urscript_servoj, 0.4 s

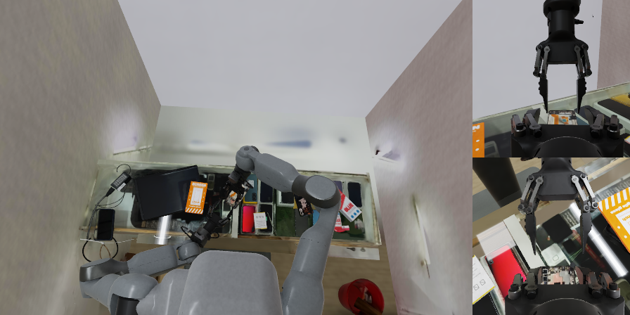R joints 25 69 -85 72 23 15 -69, 429 -6 88, -33 19 -93, 51 86 0, 55. L joints 52 -44 42 -105 -28 -13 -36, 402 11 96, 85 -49 -18, -50 -86 0, 72. Camera 74 -36 1360, 42 1 -91, 6 -100 1
servoj([0.4292, 1.2073, -1.4811, 1.2540, 0.3950, 0.2590, -1.2062]) # right
rq_move(99) # right
servoj([0.9001, -0.7685, 0.7349, -1.8389, -0.4951, -0.2321, -0.6204]) # left
rq_move(49) # left

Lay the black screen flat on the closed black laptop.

servoj([0.4604, 1.2274, -1.5550, 1.3950, 0.1985, 0.0254, -1.0740]) # right
rq_move(43) # right
servoj([0.9124, -0.7393, 0.7353, -1.8888, -0.4904, -0.2200, -0.6389]) # left
rq_move(0) # left
